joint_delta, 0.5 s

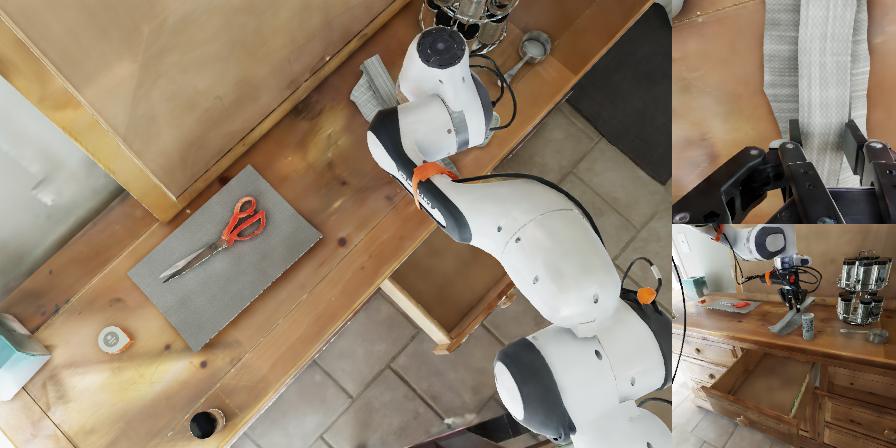R joints -3 42 3 -78 -5 125 -11, 765 -12 55, 11 -2 -99, -22 97 -4, 33. Camera 356 275 1160, 23 -8 -97, -31 -95 0

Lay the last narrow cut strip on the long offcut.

R495511505529523470490467
